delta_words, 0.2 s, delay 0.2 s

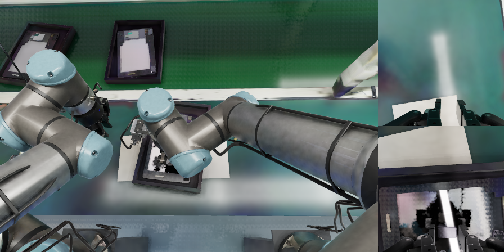R -88 743 243, 0 100 1, 21 -1 98, 38. L -279 671 286, 0 100 0, 18 0 98, 26. Camera 779, -3 91 40, 100 4 0

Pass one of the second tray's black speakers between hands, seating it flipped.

R down 1 tipaway 0 close 38 L right 0 open 1
